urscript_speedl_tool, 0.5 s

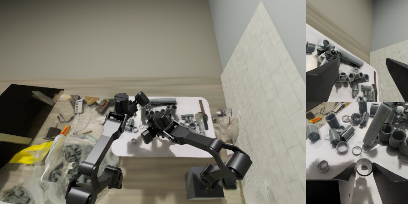R -26 842 377, -53 72 45, 75 14 65, 23. L -80 707 468, 37 46 81, 67 -73 11, 72. Camera 914, -1 84 54, 100 2 0

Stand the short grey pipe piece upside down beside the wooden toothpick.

speedl(in_tool([0.019, 0.030, -0.040, 0.07, 0.21, 0.64]), a=5) # right
rq_move(200) # right
speedl(in_tool([-0.056, 0.015, 0.010, -0.17, -0.09, -0.34]), a=5) # left
rq_move(58) # left
